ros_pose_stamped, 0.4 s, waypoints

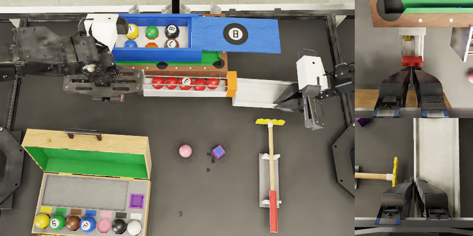R 136 -236 60, 4 65 -76, 100 -4 2, 3. L 131 140 121, 6 0 -100, -3 -100 0, 0. Camera -144 -2 782, 33 0 -95, -1 -100 -1
right_pose: {position: {x: 0.1357, y: -0.2364, z: 0.0599}, orientation: {x: -0.673, y: -0.654, z: -0.254, w: 0.234}}
right_gripper: {position: 0.0027}
left_pose: {position: {x: 0.1310, y: 0.1400, z: 0.1206}, orientation: {x: 0.999, y: -0.016, z: 0.031, w: 0.000}}
left_gripper: {position: 0.0000}

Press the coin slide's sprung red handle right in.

right_pose: {position: {x: 0.1358, y: -0.2366, z: 0.0600}, orientation: {x: -0.673, y: -0.653, z: -0.254, w: 0.235}}
right_gripper: {position: 0.0000}
left_pose: {position: {x: 0.1654, y: 0.1384, z: 0.1212}, orientation: {x: 0.999, y: -0.010, z: 0.034, w: 0.002}}
